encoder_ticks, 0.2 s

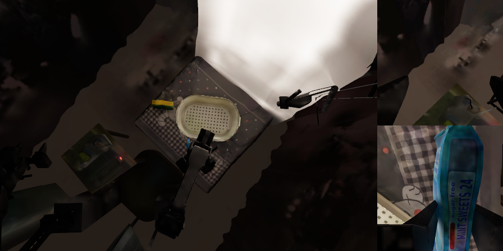R joints -25 102 82 -70 0 119, 294 -387 97, -1 1 -100, -58 81 1, 25. L joints 0 69 73 -44 1 1, 347 244 272, 76 -2 -65, -3 -100 0, 86. Camera 308 -357 1119, 12 0 -99, -3 -100 0
1759,3208,2981,1247,2047,3402,25,2045,2828,2873,1543,2059,2054,86

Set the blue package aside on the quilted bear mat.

1758,3200,3013,1211,2044,3402,20,2045,2828,2873,1543,2059,2054,86
